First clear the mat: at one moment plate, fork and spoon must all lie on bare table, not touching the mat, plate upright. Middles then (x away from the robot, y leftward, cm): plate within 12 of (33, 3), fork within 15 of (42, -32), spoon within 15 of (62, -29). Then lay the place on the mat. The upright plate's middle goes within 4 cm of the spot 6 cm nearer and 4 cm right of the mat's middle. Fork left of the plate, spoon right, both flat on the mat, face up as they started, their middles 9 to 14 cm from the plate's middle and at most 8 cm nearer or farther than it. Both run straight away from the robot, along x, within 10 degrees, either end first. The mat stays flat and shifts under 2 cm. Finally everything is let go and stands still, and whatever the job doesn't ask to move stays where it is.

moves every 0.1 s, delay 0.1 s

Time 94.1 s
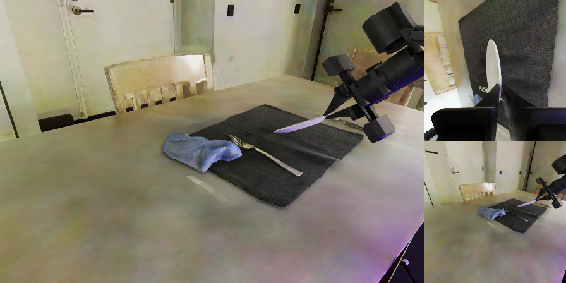C527 R566556393459575552547566441002

R500513502
R501513502
R501512502
R500512502
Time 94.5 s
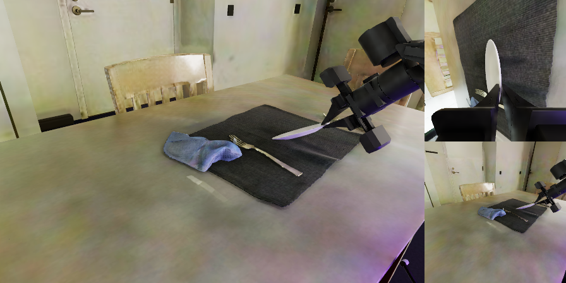C527 R566561394459575552547566442002

R500510501
R501510500
R501509500
R500510500
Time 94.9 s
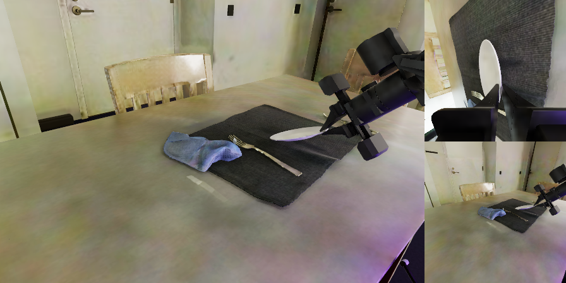C527 R566566394459575552546567442002

R501508500
R500507499
R501506499
R500506500
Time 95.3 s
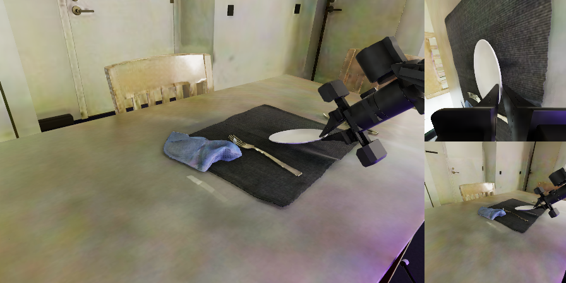C527 R566568393459575552546567442002

R500505500
R501505499
R501505499
R500505499
